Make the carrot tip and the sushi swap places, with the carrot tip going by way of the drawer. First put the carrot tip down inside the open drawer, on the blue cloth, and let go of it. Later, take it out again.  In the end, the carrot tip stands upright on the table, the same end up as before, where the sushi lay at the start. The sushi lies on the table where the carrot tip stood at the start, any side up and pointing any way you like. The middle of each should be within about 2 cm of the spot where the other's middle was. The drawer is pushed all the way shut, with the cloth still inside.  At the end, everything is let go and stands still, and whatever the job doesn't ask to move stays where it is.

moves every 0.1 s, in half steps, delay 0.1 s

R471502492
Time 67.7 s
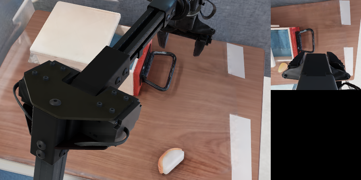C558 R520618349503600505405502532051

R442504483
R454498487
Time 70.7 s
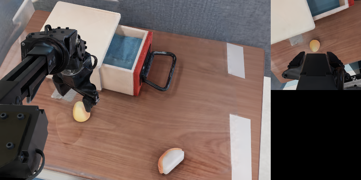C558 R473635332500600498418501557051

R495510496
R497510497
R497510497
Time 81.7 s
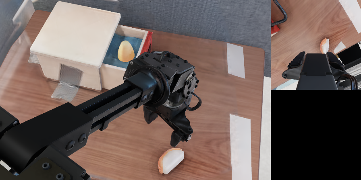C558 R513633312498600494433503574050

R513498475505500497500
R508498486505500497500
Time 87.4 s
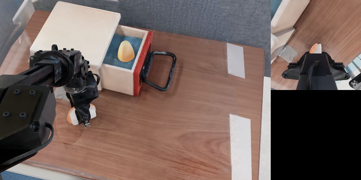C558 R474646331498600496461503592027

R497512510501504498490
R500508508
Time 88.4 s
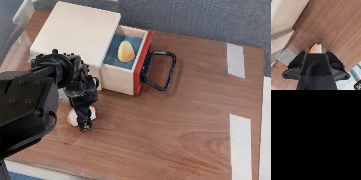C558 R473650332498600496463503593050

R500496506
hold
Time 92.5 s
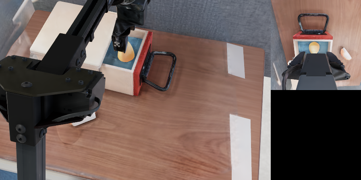C558 R497623359498600498527503596050

R498532499
R497532495
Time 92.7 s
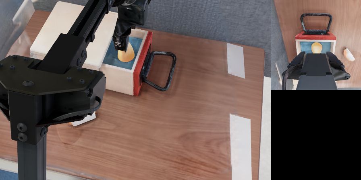C558 R497625360499600499527501596050

R497528495
R498524493
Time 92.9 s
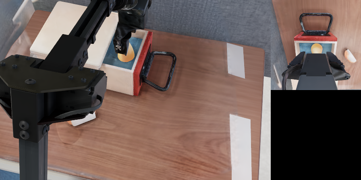C558 R497627360498600499527501596050

R496522493
R497522495
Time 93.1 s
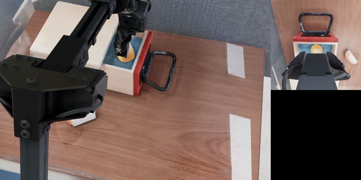C558 R497629360498600499527501596050

R497522495
R497522495
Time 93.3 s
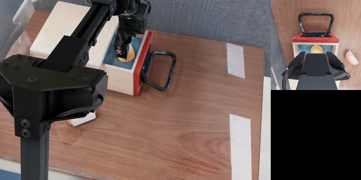C558 R498630360498600499527501596050

R495516494498500501460
R495510494498500499460
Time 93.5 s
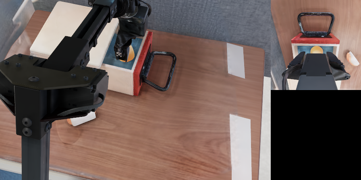C558 R498631360498600499527501596043

R497506495498500499463
R497504495498500499477
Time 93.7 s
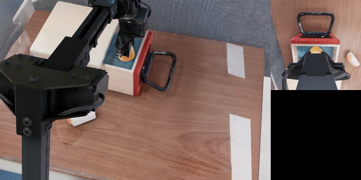C558 R497632360498600499527501596023

R497504495498500499477
R497504497498500499477
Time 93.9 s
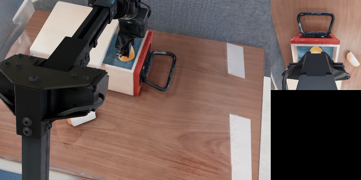C558 R497632360498600499527501596023

R497504497
R497502497
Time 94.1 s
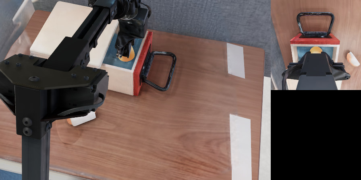C558 R497632360498600499528501596023

R497502497
hold
R499472498
R501444498
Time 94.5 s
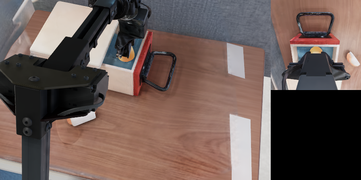C558 R497632360498600498528502596023

R503412482
R508388473506500500490
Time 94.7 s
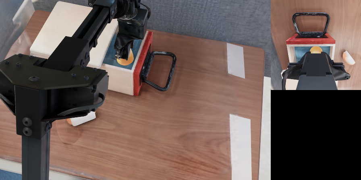C558 R497631357497600493528508596023

R511412455511500497490
R517454440511500497490
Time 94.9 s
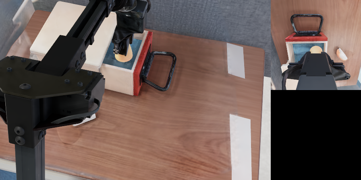C558 R497623354497600493528508596023

R515486427507500498490
R513482456509500498490
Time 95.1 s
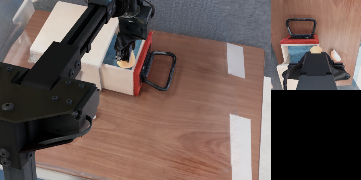C558 R498622347496600493528508596023

R514484460509500496490
R518498451509500496490
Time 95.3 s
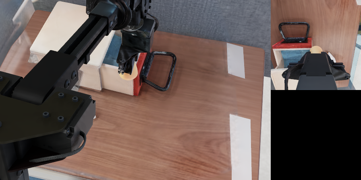C558 R499623342497600494528507596023

R520506437507500498490
R518494459507500496490
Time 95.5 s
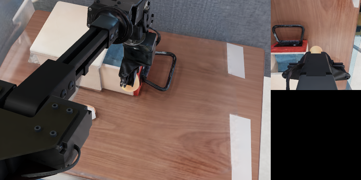C558 R500626335496600493528508596023

R521496464507500496490
R527504456509500496490
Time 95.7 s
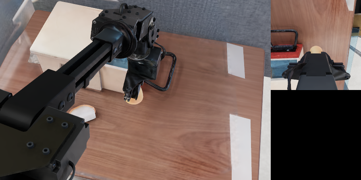C558 R501628332496600494527507596023

R531510442507502498490
R526498462507502498490
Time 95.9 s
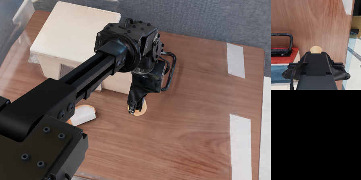C558 R504631325496600494527507596023

R528498467507502496490
R535506458507500496490
